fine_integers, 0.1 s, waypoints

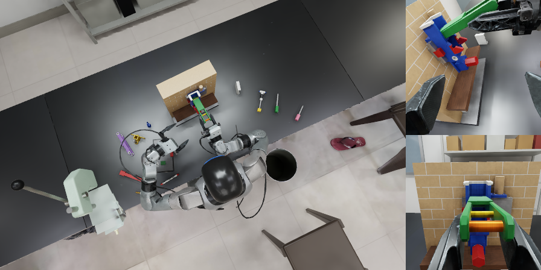R 302 -54 215, 97 5 23, 6 -100 -1, 30. L 270 69 196, 32 -92 -21, -89 -21 -41, 81. Camera 17 69 1189, 20 -8 -98, -41 -91 -1
30169,-5401,21468,-19240,-468,-24222,3001,26970,6937,19644,14224,-15767,15777,8143

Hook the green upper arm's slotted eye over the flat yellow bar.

30455,-5337,18389,-20936,-720,-22742,2564,26983,6930,19685,14222,-15796,15772,8185
